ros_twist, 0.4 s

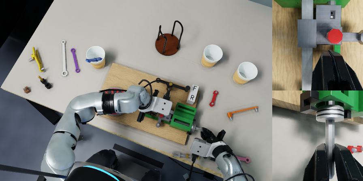R 310 -199 42, 55 56 -61, 70 9 71, 9. L 294 -18 50, 6 -43 -90, -99 -11 -1, 0. Camera 61 -52 944, 30 14 -94, 43 -90 0

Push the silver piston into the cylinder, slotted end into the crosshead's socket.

right_twist: {linear: {x: -0.003, y: 0.009, z: 0.001}, angular: {x: 0.00, y: 0.00, z: 0.00}}
right_gripper: {position: 0.000}
left_twist: {linear: {x: 0.000, y: 0.000, z: 0.000}, angular: {x: 0.00, y: 0.00, z: 0.00}}
left_gripper: {position: 0.000}
